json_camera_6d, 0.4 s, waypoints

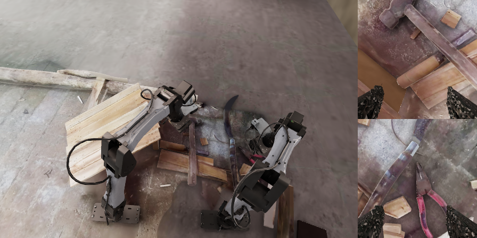R 338 106 910, -20 23 95, 86 -42 29, 64. L -1 21 914, 13 37 92, 66 66 -36, 68. Camera 977, 2 -55 -83
{"right": {"position": [0.338, 0.106, 0.910], "rotation": [-0.468, -0.876, 0.117, 0.861, -0.421, 0.285], "gripper": 0.064}, "left": {"position": [-0.001, 0.021, 0.914], "rotation": [0.741, -0.652, 0.159, 0.659, 0.662, -0.357], "gripper": 0.068}}

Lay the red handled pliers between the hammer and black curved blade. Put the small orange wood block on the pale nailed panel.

{"right": {"position": [0.344, 0.119, 0.935], "rotation": [-0.559, -0.829, 0.032, 0.776, -0.509, 0.373], "gripper": 0.064}, "left": {"position": [0.050, 0.033, 0.947], "rotation": [0.845, -0.531, 0.066, 0.501, 0.741, -0.447], "gripper": 0.068}}
